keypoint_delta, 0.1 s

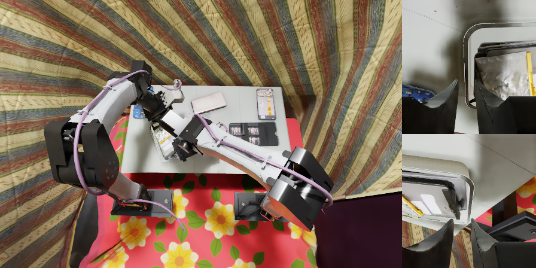R -93 642 135, -17 98 7, 44 14 -89, 20. L -178 661 279, 35 94 4, 38 -10 -92, 19. Camera 714, -2 95 30, 100 2 0

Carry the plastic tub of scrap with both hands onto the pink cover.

R502528499513505489509500496 L499510501498501500502500492
